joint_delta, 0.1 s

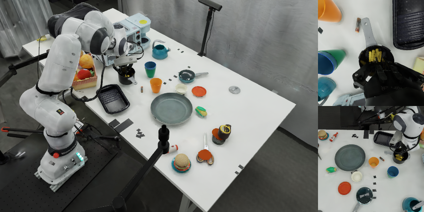R joints 1 41 17 -103 -18 142 -25, 624 186 64, 1 0 -100, -80 60 0, 22. Camera -273 -717 1110, 56 39 -74, 57 -82 0

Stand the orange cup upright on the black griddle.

R497498502498503494497500
